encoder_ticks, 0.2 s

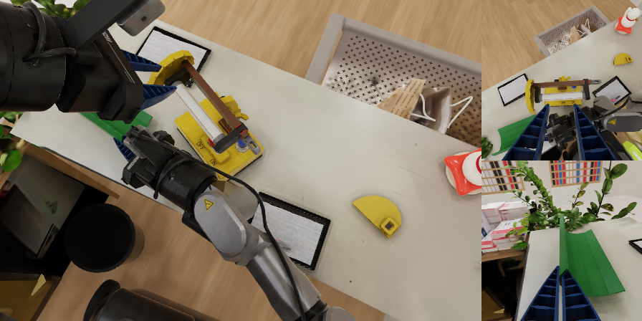R joints -40 -30 53 -90 80 -22 32, 376 161 64, 21 94 -26, 97 -24 -6, 3. L joints -99 62 -44 -115 87 84 43, 406 20 351, 53 -37 -76, -57 -82 0, 33. Camera 228 -157 758, 27 10 -96, 35 -94 0
1592,1708,2649,1020,2964,1797,2407,3,919,2749,1547,735,3037,3001,2534,33

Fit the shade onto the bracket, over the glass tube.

1579,1683,2684,976,3010,1828,2476,0,919,2749,1547,735,3037,3001,2534,33
